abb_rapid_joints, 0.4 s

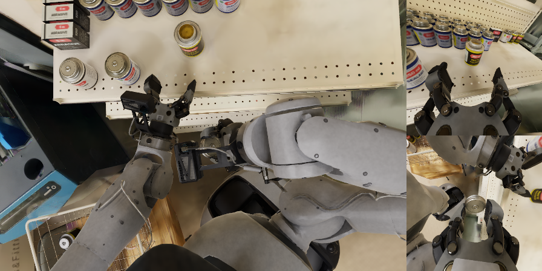R joints -45 50 99 -129 64 -24 64, 246 -183 131, 36 43 -83, 82 -58 6, 43. L joints 127 94 -140 -103 -65 3 39, 432 -230 74, 53 -84 -9, -82 -53 21, 94. Camera 204 -217 715, 13 5 -99, -70 -70 -13
T_ROB_R: MoveAbsJ [-45.2,50.4,98.8,-128.6,63.5,-24.3,64.0], vmax, fine, tool0;
T_ROB_R: g_MoveTo 43.1;
T_ROB_L: MoveAbsJ [126.7,94.0,-139.6,-102.8,-65.4,2.5,38.5], vmax, fine, tool0;
T_ROB_L: g_MoveTo 93.5;

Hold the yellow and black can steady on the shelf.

T_ROB_R: MoveAbsJ [-43.0,51.1,98.3,-129.1,64.2,-24.1,67.0], vmax, fine, tool0;
T_ROB_R: g_MoveTo 0.0;
T_ROB_L: MoveAbsJ [127.2,98.9,-139.4,-99.7,-63.4,8.8,40.0], vmax, fine, tool0;
T_ROB_L: g_MoveTo 94.6;
